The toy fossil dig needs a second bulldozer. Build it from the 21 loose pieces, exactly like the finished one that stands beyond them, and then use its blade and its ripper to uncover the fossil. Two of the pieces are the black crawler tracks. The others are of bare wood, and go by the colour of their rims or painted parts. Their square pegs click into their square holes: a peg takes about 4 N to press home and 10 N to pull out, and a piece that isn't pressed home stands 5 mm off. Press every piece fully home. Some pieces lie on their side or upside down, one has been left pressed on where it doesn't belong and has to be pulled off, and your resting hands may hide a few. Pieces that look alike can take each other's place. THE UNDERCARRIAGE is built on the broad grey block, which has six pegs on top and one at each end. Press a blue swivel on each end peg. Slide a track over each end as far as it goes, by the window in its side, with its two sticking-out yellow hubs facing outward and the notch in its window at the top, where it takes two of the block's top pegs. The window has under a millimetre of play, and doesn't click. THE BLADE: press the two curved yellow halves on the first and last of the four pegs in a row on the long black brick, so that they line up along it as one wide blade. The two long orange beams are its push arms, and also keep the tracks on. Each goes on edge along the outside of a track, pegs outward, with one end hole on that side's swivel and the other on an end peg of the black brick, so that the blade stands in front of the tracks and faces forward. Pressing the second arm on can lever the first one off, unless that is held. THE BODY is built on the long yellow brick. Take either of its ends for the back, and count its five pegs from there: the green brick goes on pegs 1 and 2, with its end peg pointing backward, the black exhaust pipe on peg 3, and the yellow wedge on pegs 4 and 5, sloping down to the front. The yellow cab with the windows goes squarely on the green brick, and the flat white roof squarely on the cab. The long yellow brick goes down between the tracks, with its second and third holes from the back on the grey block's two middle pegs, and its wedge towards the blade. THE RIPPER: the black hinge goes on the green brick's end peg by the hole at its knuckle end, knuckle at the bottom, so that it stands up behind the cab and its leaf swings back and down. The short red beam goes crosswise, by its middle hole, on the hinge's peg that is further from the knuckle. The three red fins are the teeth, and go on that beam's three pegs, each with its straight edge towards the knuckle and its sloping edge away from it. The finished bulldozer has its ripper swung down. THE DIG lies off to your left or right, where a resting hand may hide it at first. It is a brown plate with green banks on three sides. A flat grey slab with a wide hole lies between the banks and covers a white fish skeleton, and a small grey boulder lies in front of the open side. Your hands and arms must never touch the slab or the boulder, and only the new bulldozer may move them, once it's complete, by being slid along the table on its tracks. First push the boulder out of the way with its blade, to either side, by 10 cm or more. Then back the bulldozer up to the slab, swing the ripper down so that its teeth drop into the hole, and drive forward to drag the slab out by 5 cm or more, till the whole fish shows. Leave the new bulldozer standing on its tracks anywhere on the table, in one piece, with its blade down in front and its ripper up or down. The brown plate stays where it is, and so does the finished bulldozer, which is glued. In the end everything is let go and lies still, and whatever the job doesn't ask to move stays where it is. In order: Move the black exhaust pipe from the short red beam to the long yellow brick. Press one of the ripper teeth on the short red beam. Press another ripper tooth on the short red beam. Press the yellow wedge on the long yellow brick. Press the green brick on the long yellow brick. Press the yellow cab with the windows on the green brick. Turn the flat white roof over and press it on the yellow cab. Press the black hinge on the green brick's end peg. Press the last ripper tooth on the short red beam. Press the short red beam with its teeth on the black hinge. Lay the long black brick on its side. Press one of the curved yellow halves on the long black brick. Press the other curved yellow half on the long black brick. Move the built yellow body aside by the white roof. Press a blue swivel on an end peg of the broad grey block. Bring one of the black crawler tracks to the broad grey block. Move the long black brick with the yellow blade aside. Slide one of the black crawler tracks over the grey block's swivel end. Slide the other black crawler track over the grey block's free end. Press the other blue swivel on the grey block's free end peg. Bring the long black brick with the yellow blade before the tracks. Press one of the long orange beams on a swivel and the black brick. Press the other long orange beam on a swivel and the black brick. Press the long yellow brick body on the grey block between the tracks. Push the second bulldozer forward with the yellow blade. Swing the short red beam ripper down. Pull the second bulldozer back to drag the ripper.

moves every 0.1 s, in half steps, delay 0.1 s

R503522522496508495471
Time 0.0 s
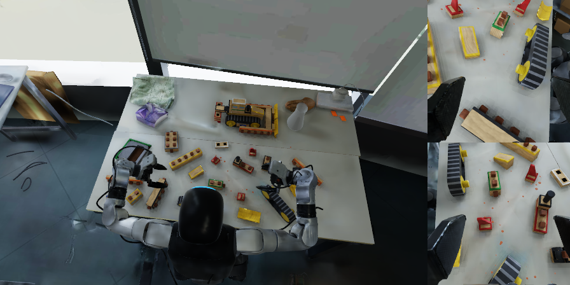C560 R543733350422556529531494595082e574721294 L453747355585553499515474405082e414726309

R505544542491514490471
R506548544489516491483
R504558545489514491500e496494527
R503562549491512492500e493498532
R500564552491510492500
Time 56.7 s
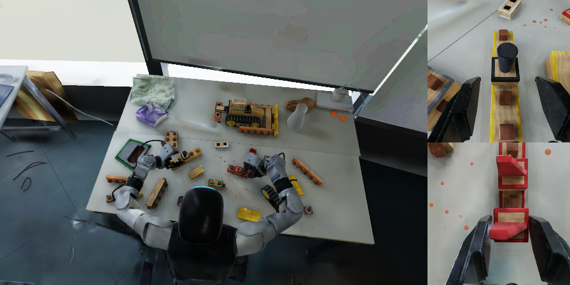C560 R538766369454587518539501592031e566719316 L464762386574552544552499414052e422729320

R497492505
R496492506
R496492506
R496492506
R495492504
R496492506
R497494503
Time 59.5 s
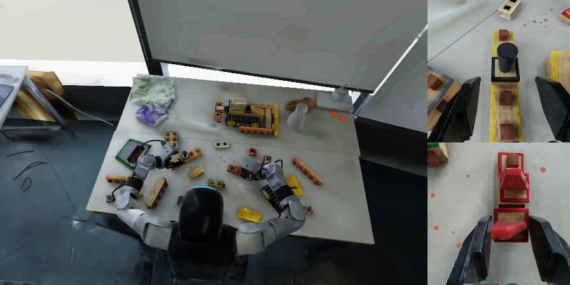C560 R534768369450580533539487591031e569723310 L464762386574552544552499414052e422729320

R498504507
R499504509
R499504509
R499508504491502490490
R501510502481504481490
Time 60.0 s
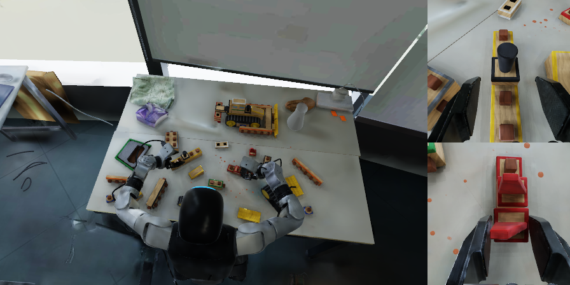C560 R533768371449580533539487591031e567723312 L464762386574552544552499414052e422729320

R505512496469504483490
R511516494462504491490
R515518489474504498490
R517516486489504499490
R512514486
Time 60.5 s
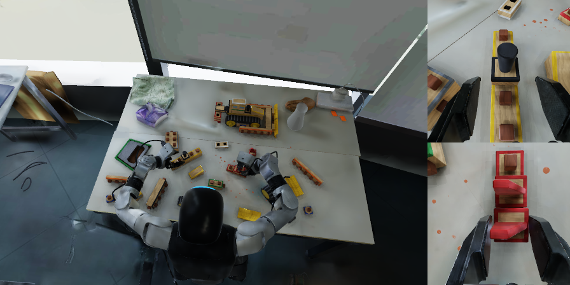C560 R533769371456587519539500592031e563721319 L464762386574552544552499414052e422729320

R503504495
R503504497
R503504495
R503504495
R501504497
R501504497
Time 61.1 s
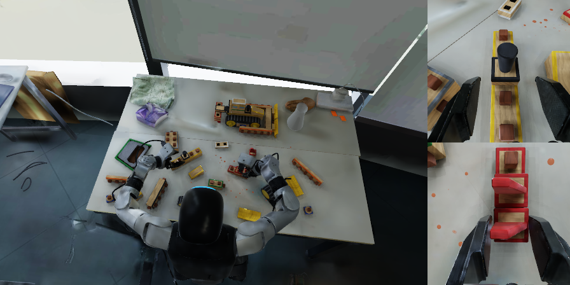C560 R534769370456588519539499592031e564721318 L464762386574552544552499414052e422729320

R503504497
R501504497
R501504497
R503504497
R501504497
R501504497
R501506497
R500508500499502504490
R501518496497502503490
R503526489494502502490
R505532484489504497490
R506534479486504494490
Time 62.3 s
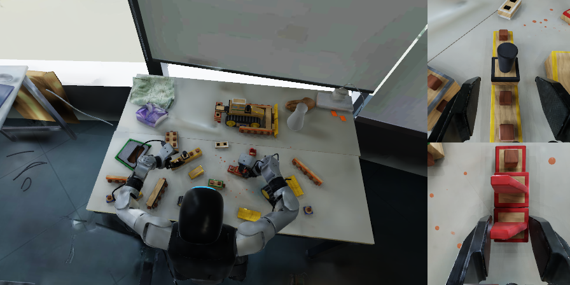C560 R534771371455587519539500592031e564722318 L464762386574552544552499414052e422729320

R508538474488504495490
R509542470491504497490
R507540470487504500490
R508538472481504500490
R506530479485504500490
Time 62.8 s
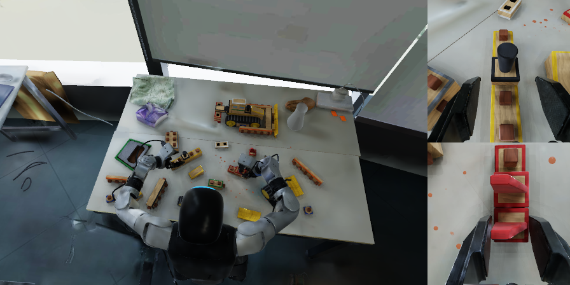C560 R534771371455587520539499592031e564722317 L464762386574552544552499414052e422729320

R502520487492502501490
R499510492498502501490
R499504496498500501490
R497502497
R497502499499500503490
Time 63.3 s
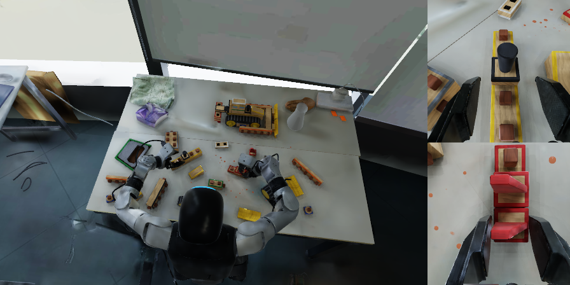C560 R534771371455587519539500592031e564722318 L464762386574552544552499414052e422729320

R497502499501500502521
R499502498501500502521
R500502500500502500518
hold
hold
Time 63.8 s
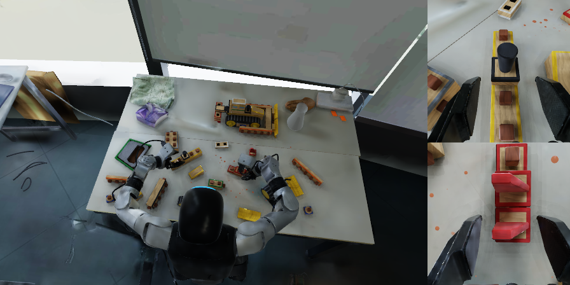C560 R533771370455587519539500592051e564722318 L464762386574552544552499414052e422729320

hold
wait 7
R505488496 L501470497499500503500
R511476494 L502440493496502506500
R517468493 L505416490496502506500
R513478494 L508442491
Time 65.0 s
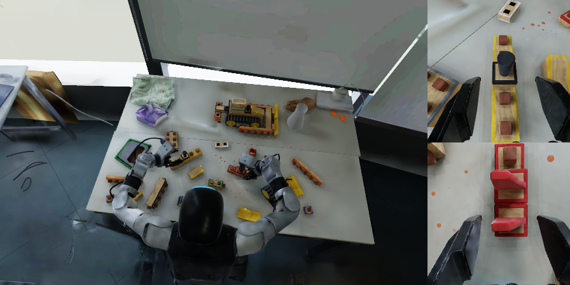C560 R535769370456587520540500592051e565721317 L463756386572554543551500414052e420725320

R513478494 L510450480495500504500
R513474494 L514442470494500506500
R518466492 L515424462494502508500
R511478494 L525462446490502509500
R506490498 L531500433489502512500
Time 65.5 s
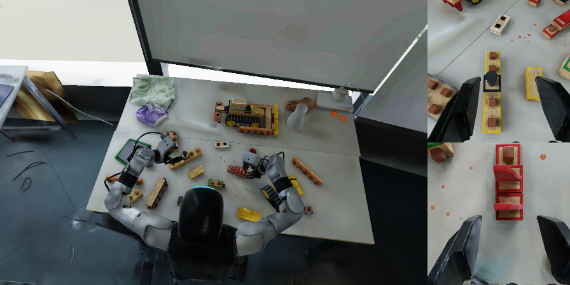C560 R538763369456587520540499592051e567718316 L466742381569559541551500414052e417717319

L533520433489502512500
L528540449491502511500
L521560466494502508500
L517572476494502508500
L512552486498502507500
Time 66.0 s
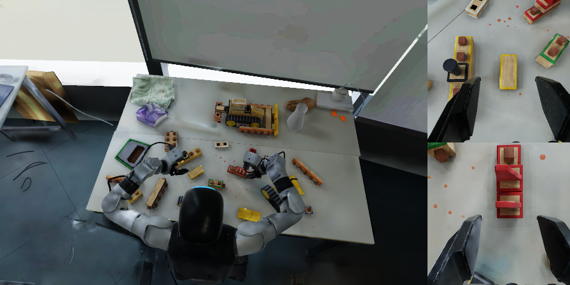C560 R538763369455587519540500592051e567717315 L471750369565568535549497413052e416717317

L508544498
L504542501499500504500
L504542501
L499536504
L499532503
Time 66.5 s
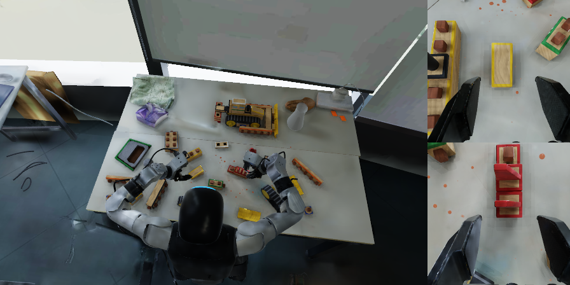C560 R538763369455587520540500592051e567717315 L474759367564570533548497412052e417722317

L499526503501498504500
L499522503
L501520502
L501522502
L501522502499500503500
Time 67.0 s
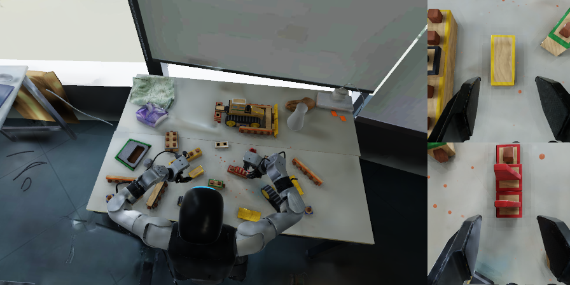C560 R538762369455587520540500592051e567717315 L474764367562571533549498413052e418724317

L499516503
L498510501
L499502503
hold
hold
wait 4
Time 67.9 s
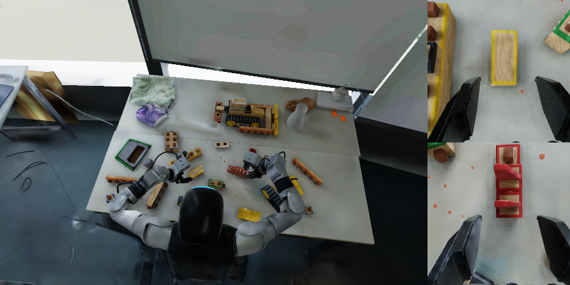C560 R538762369455587520540500592051e567717315 L474766368562571533549498413052e419725318

hold
L516518510
L534534521
L535540522
L523536520
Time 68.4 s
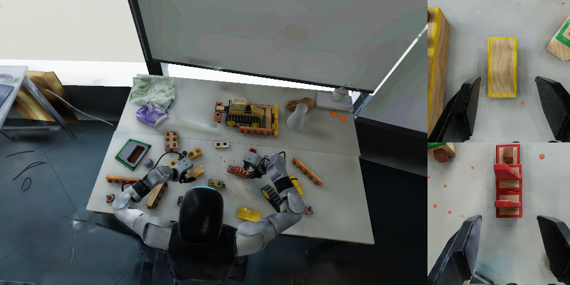C560 R538762369455587520540500592051e567717315 L479769369563571532548497412052e421728320

L513526515
L514518510
L509512508
L508508506
L503502503
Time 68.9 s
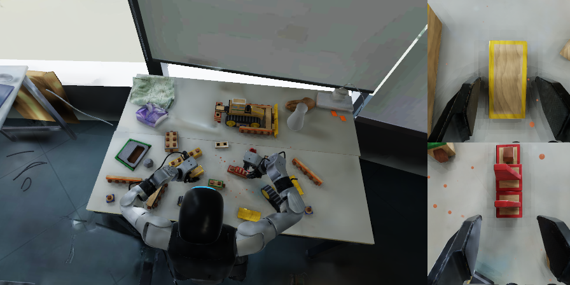C560 R538762369455587520540500592051e567717315 L482775372561572532549497413052e425731322

hold
L503498501502500499460
L503498501502500499460
L503498501502500499463
L502498499502500499470
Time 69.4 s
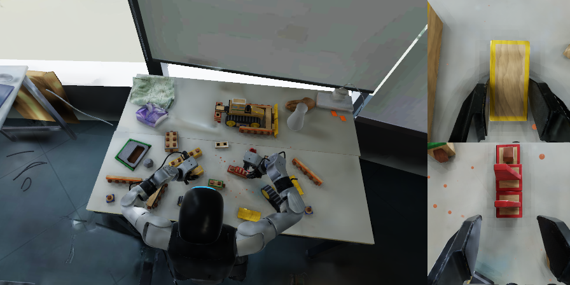C560 R538762369455587520540500592051e567717315 L482775372561572533549498413031e426732323

L504498499502500499470
L504498499502502499470
L504498499
L503498497
L504498499
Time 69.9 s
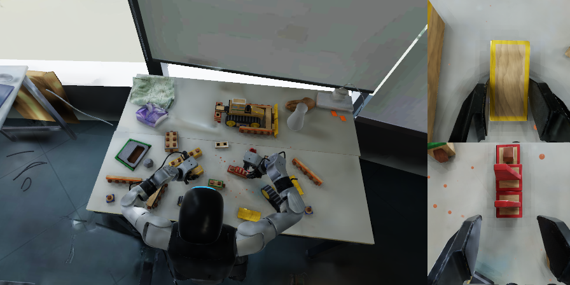C560 R538762369455587520540500592051e567717315 L481775373561572534550499413031e426732323

L504498499
L504482499
L504468499
L489442497499500498490
L475424500
L454424500499496496490
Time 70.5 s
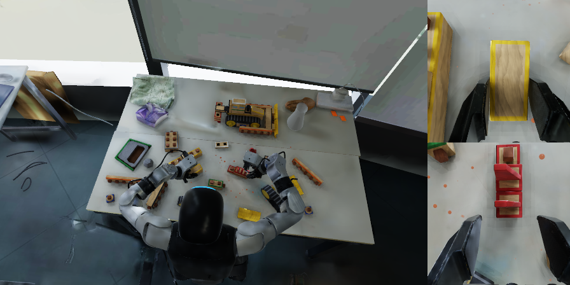C560 R538762369455587520540500592051e567717315 L479769373560573534550500413031e424729323

L446430501
L454454502
L471476501
L484488503
L480494504501498497490
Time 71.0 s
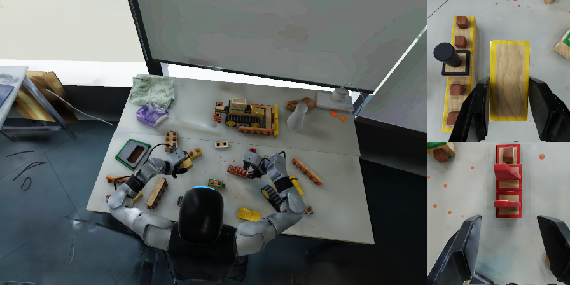C560 R538762369455587520540500592051e567717315 L470760373560572534551498414031e419721320

L480494504
L478494505
L478494505502496499490
L483494506
L489494506
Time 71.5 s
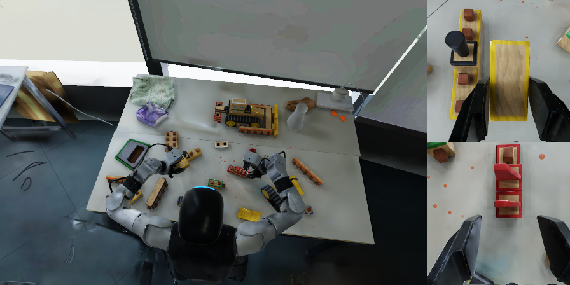C560 R538762369455587520540500592051e567717315 L466759373561572534551497414031e417720318

L495494504
L497496503
L497496503
L497496503
L497496503
L497496503
L497496503
L498496501
L498498501
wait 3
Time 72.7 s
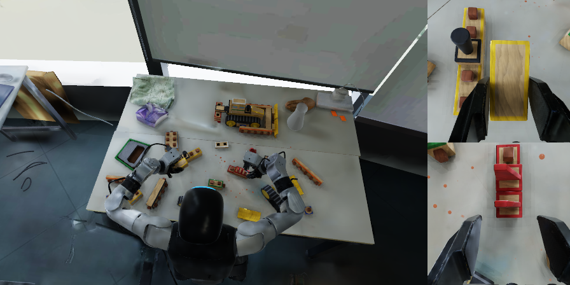C560 R538762369455587520540500592051e567717315 L465759374560572535552497415031e417720318

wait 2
L488500516
L478502530
L472506536
L474510529
L485508518499500503490
L488510514
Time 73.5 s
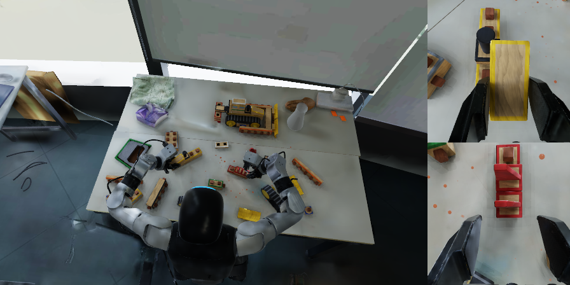C560 R538762369455587520540500592051e567717315 L461759379561571536553497415031e418720320

L490510514
L490510514
L490510514
L492510513
L494508513
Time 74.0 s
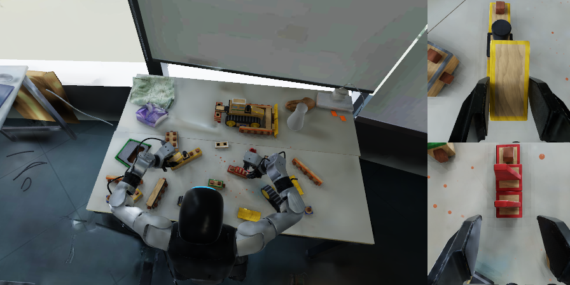C560 R538762369455587520540500592051e567717315 L459761382560571535553497415031e420721321

L494506508
L497504505
hold
hold
hold
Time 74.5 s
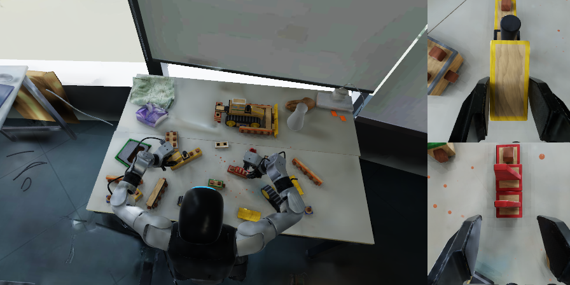C560 R538762369455587520540500592051e567717315 L458762383560572536553497415031e420721322

hold
hold
hold
hold
L498500501496500487490
L496500501494500475490
